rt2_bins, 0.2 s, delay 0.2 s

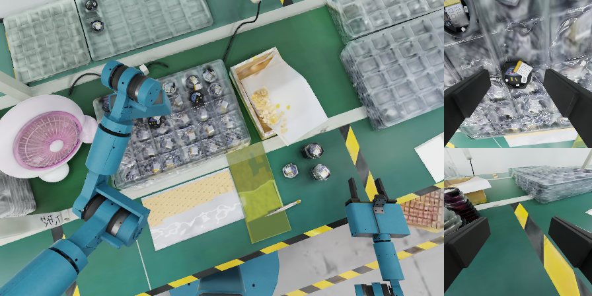R 376 -423 76, 93 0 -38, -1 -100 -2, 72. L 570 225 75, 0 0 -100, 14 -99 0, 67. Camera 338 5 873, 17 0 -99, 2 -100 0

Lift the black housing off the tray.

0 128 128 128 128 128 128 0 128 129 126 128 128 128 21
